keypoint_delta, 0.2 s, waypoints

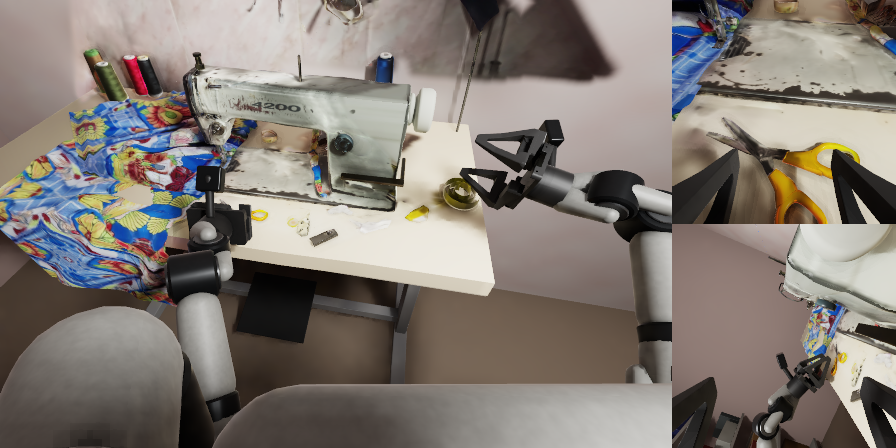R 224 311 448, -87 -10 48, 9 93 36, 89. L -205 459 485, 6 39 92, 100 1 -6, 58. Base. Camera 494, 0 72 70, 100 0 0

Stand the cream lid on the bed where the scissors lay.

R500500500500504502500496498 L500500500505501499496501500 B509497501
